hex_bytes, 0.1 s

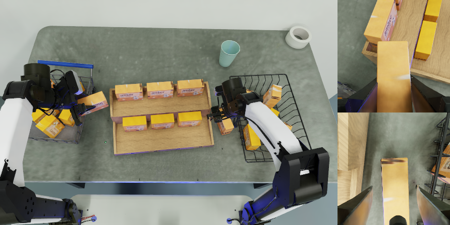R 242 800 377, 4 95 29, 97 -11 21, 51. L -240 682 359, 52 79 33, 41 12 -91, 33. Camera 883, 3 90 43, 100 -3 0

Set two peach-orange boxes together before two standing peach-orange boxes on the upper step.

7FA8028577DF80C7FA67D800800800800800800C88
